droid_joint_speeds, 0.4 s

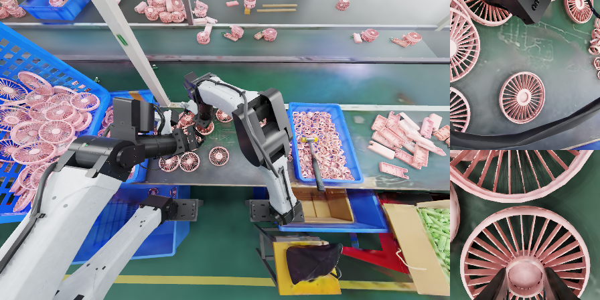R joints 37 133 109 -58 -6 -24, 376 96 27, 6 17 -98, 88 -48 -3, 26. L joints -8 54 46 -51 23 -27, 222 112 157, 41 -45 -79, 10 -84 53, 98. Camera 50 -5 554, 35 0 -94, 1 -100 0

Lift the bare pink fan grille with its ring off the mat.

[-0.23, -0.57, -0.81, 0.62, -0.51, 0.12, 1.00, 0.02, 0.03, 0.01, 0.01, 0.03, -0.01, 0.00]
